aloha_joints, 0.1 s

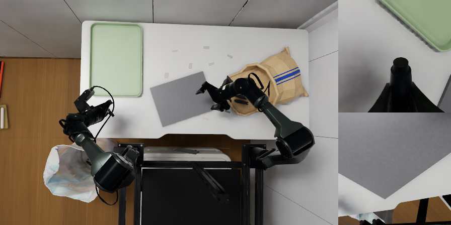R joints 30 108 -70 33 57 48, 260 -36 133, -15 46 -87, -62 -73 -28, 99. L joints 52 83 -40 -28 58 26, 202 412 137, 27 -27 -92, 61 -69 39, 12. Camera 160 190 1116, 4 -6 -100, 2 -100 6
[0.901, 1.453, -0.707, -0.494, 1.009, 0.454, 0.12, 0.516, 1.886, -1.216, 0.585, 0.999, 0.844, 1.00]

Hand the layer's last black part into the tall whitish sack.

[1.018, 1.494, -0.749, -0.404, 1.005, 0.436, 0.00, 0.495, 1.842, -1.143, 0.474, 0.954, 0.809, 1.00]
